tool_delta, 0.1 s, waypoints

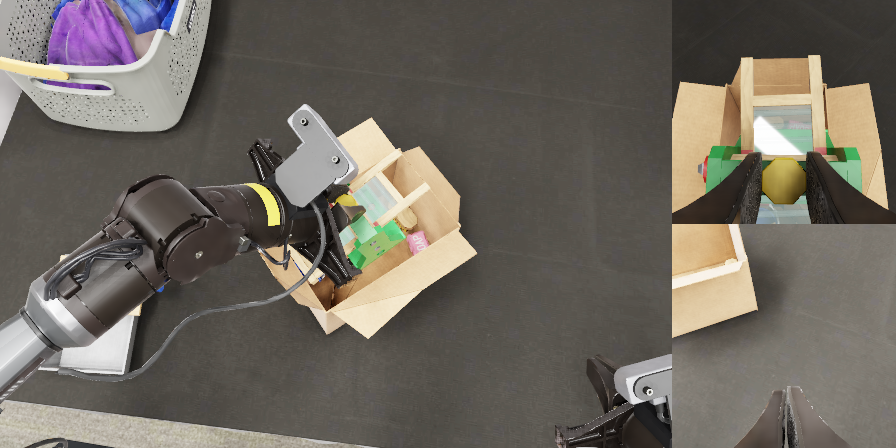R 262 599 78, -18 71 68, 97 3 22, 0. L 10 561 241, 58 71 39, 55 2 -84, 22. Camera 854, 0 93 36, 100 0 0

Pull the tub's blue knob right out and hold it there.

R507499498500501495500 L477500552500490499489
